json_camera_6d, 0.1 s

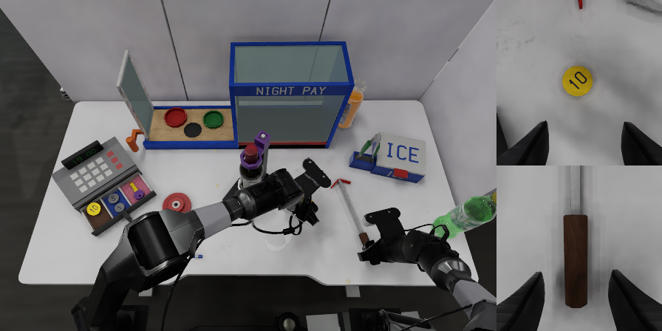R 324 211 796, -5 25 97, 97 -21 11, 46. L 135 97 807, 31 24 92, 59 71 -39, 51. Camera 855, -1 -47 -88
{"right": {"position": [0.324, 0.211, 0.796], "rotation": [-0.235, -0.943, 0.234, 0.971, -0.214, 0.110], "gripper": 0.046}, "left": {"position": [0.135, 0.097, 0.807], "rotation": [0.746, -0.661, -0.083, 0.588, 0.712, -0.385], "gripper": 0.051}}

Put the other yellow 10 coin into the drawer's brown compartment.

{"right": {"position": [0.324, 0.211, 0.796], "rotation": [-0.234, -0.943, 0.235, 0.971, -0.214, 0.111], "gripper": 0.046}, "left": {"position": [0.159, 0.091, 0.846], "rotation": [0.777, -0.625, -0.069, 0.554, 0.733, -0.394], "gripper": 0.052}}
